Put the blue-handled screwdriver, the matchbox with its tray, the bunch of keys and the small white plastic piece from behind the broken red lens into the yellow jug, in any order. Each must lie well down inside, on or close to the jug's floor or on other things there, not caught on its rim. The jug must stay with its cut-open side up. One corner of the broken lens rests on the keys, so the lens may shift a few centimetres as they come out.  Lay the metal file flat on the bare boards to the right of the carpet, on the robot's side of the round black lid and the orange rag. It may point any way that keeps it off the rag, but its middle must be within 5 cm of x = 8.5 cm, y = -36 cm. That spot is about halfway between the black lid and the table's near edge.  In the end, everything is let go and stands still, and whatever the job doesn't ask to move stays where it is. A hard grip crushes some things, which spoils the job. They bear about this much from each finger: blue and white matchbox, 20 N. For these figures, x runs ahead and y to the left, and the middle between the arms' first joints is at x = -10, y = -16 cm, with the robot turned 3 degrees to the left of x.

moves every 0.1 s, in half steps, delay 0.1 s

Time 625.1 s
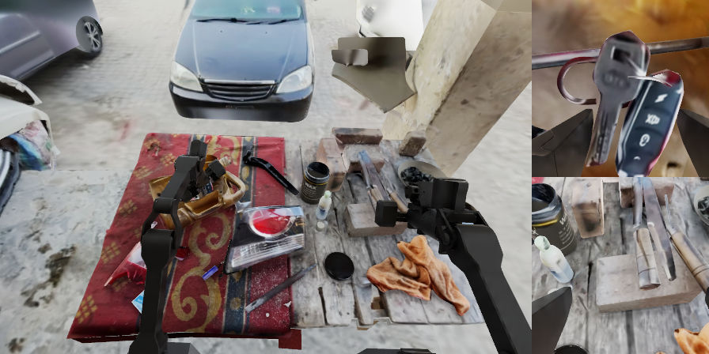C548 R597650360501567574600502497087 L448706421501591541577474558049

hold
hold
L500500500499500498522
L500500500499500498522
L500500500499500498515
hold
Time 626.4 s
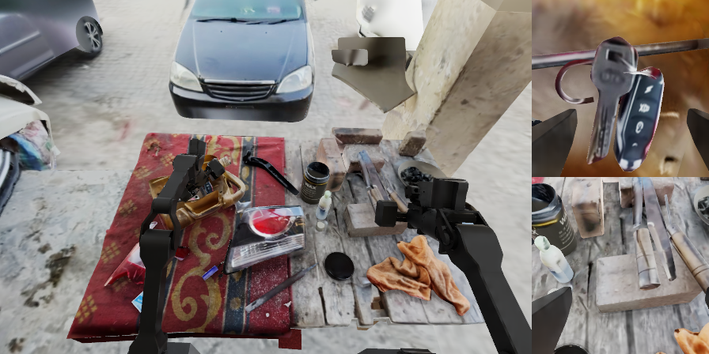C548 R597650360501567574600502497087 L448703420501591541577473558069

L490454457498516507500
L489462453495530510500
L488462451495538510500
L487464447495538510500
L487464447497536510500
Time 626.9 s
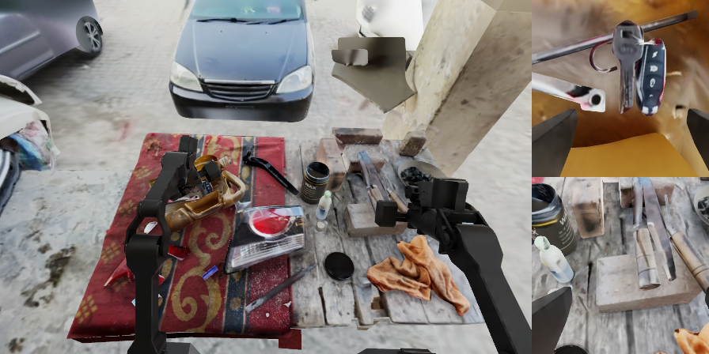C548 R597650360501567574600502497087 L445692409504592538588479542069

L484464446498536511500
L485466448498538511500
L485466448497538510500
L489468453497536510500
L490470457499536509500
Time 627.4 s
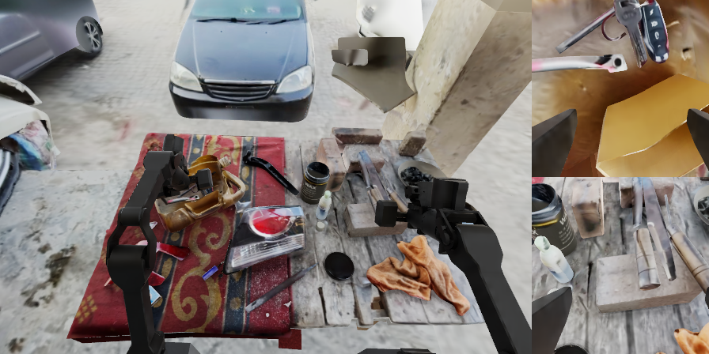C548 R597650360501567574600502497087 L442683396508594534598487512069

L491476465499538509500
L493480469499538509500
L496488482500522504500
L500498494501508502500
hold
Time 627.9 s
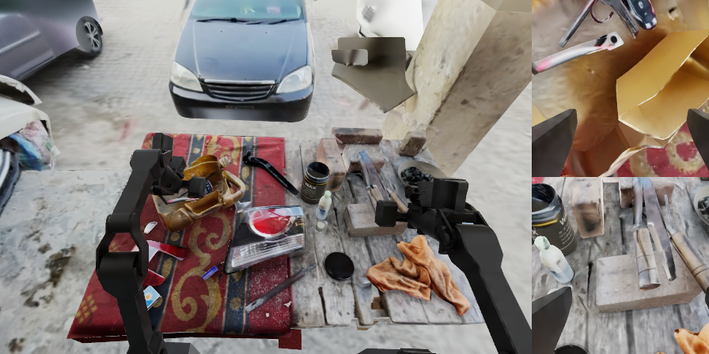C548 R597650360501567574600502497087 L440678389512595530599492485069

hold
hold
hold
L494500496
L482500485498504501500
L465504468497508503500
